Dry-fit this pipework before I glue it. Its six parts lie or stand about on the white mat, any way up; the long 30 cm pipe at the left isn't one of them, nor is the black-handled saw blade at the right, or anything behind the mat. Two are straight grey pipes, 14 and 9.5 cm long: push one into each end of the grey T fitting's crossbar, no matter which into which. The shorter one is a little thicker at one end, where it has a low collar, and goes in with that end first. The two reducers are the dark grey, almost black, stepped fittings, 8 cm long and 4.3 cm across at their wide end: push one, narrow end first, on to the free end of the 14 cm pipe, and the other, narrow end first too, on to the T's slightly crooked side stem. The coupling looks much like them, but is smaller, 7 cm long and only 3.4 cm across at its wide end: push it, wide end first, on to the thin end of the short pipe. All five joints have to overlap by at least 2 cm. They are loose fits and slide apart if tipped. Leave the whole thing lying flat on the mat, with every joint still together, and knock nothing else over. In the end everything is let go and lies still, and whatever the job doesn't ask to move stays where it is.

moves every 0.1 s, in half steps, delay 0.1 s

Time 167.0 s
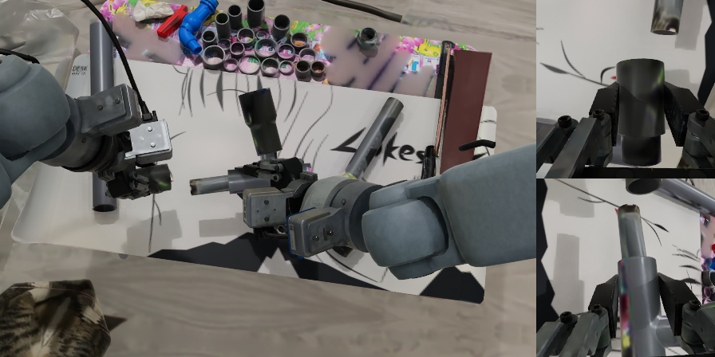C571 R491746332439568541493445583033e595625298 L465746331531595508522501402031e405633254

R502500504494496499490 L510500485500506502490
R500498502494498499490 L513502494500504502490
R500496504494498499490 L515502496
R500498502494496499490 L514502498500504502490
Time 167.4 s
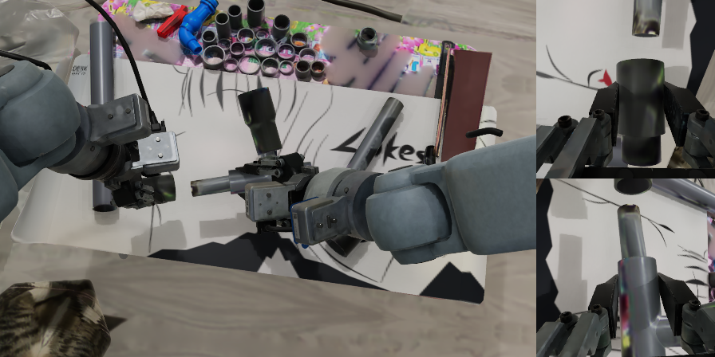C571 R491746332439570537491448585033e596624297 L467746329530595506519501402031e406632254

R500498504496498500490 L516500498e517486512
R500498504496498500490 L514500498500504502490e517486512
hold
R500498504
